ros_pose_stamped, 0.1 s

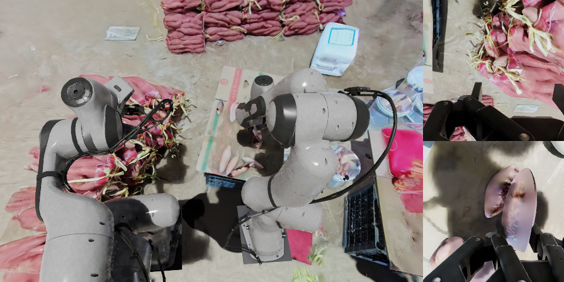R 444 -256 109, -1 -6 -100, -29 96 -6, 34. L 346 278 428, 46 1 -89, 1 100 2, 89. Camera -167 7 1138, 47 -3 -88, -7 -100 0
right_pose: {position: {x: 0.4443, y: -0.2560, z: 0.1090}, orientation: {x: 0.146, y: -0.989, z: 0.030, w: 0.010}}
right_gripper: {position: 0.0342}
left_pose: {position: {x: 0.3459, y: 0.2780, z: 0.4280}, orientation: {x: 0.007, y: 0.972, z: 0.008, w: 0.234}}
left_gripper: {position: 0.0888}

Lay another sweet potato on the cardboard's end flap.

right_pose: {position: {x: 0.4995, y: -0.3289, z: 0.1067}, orientation: {x: 0.004, y: -1.000, z: 0.013, w: -0.006}}
right_gripper: {position: 0.0002}
